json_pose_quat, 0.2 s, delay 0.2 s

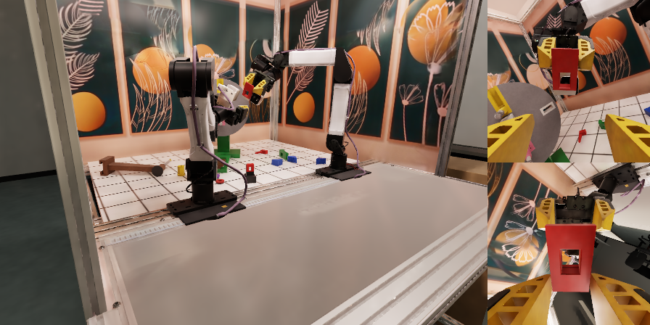R 201 -3 338, -31 90 -30, -77 -43 -48, 34. L 191 66 279, 31 -90 30, -79 -42 -44, 65. Camera -667 608 328, 80 -54 -26, -55 -83 0
{"right": {"position": [0.201, -0.003, 0.338], "rotation": [0.456, -0.756, 0.280, 0.376], "gripper": 0.034}, "left": {"position": [0.191, 0.066, 0.279], "rotation": [0.296, 0.386, -0.447, 0.751], "gripper": 0.065}}

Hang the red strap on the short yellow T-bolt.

{"right": {"position": [0.201, -0.003, 0.337], "rotation": [0.455, -0.756, 0.281, 0.377], "gripper": 0.023}, "left": {"position": [0.192, 0.064, 0.288], "rotation": [0.284, 0.372, -0.449, 0.761], "gripper": 0.066}}
